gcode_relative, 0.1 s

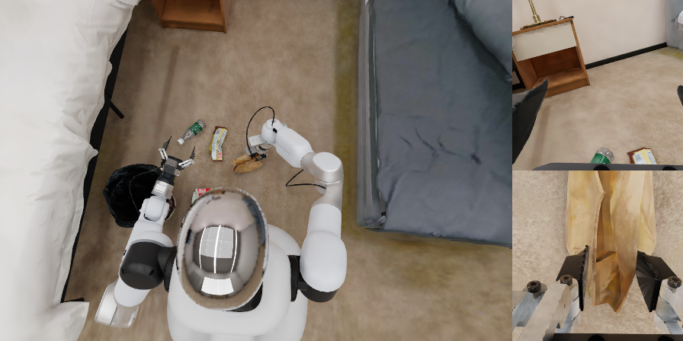R 519 -18 72, -6 23 -97, 91 42 4, 35. L 460 279 359, 97 -23 1, -22 -95 -23, 101. Camera 26 -42 1438, 29 1 -96, 8 -100 1

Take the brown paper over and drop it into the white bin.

T1 G91 G1 X0.2 Y-0.7 Z10.4 A0.5 B-1.0 C-0.2 S0.6
T2 G91 G1 X-5.8 Y-5.7 Z-3.0 A0.9 B0.4 C-0.8 S101.0
